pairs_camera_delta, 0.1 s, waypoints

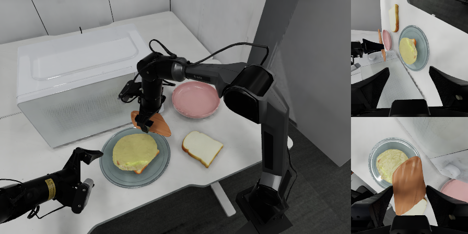R -84 7 747, -11 63 77, 33 -71 62, 82. L -235 151 644, 44 -10 89, -34 90 27, 99. Camera 727, 0 -64 -77

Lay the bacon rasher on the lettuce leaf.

R: position x=-15 y=+22 z=+6 rotation rx=-0.2 ry=+0.3 rz=+0.5 grip=-4 | L: rotation rx=+0.0 ry=-0.1 rz=+0.0 grip=+1
